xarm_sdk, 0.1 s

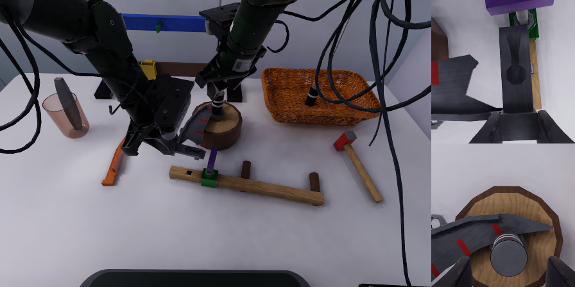R 391 -41 145, 25 23 -94, 67 -74 0, 49. L 279 61 93, -7 -34 -94, -97 24 -2, 24. Camera -19 -18 439, 65 -3 -76, 0 -100 3
right.set_servo_cartesian([390.5, -41.3, 145.0, 179.9, -19.9, 42.5])
right.set_gripper_position(417)
left.set_servo_cartesian([278.8, 60.5, 93.0, -178.9, -20.2, -104.3])
left.set_gripper_position(202)

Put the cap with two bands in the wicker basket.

right.set_servo_cartesian([393.5, -39.0, 130.3, 179.7, -20.1, 42.5])
right.set_gripper_position(413)
left.set_servo_cartesian([278.7, 60.6, 93.0, -179.0, -20.2, -104.3])
left.set_gripper_position(0)
